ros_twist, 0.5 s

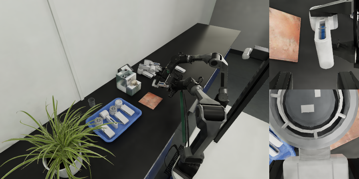R 407 -74 142, 18 58 -80, -59 -59 -56, 44. L 301 -23 211, 67 -38 -64, 3 -85 53, 40. Camera 0 741 842, 48 -60 -64, -78 -62 0

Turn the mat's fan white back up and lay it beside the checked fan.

right_twist: {linear: {x: -0.006, y: -0.006, z: 0.009}, angular: {x: 0.04, y: 0.13, z: -0.17}}
right_gripper: {position: 0.000}
left_twist: {linear: {x: 0.009, y: -0.006, z: 0.014}, angular: {x: -0.17, y: 0.01, z: 0.11}}
left_gripper: {position: 0.039}
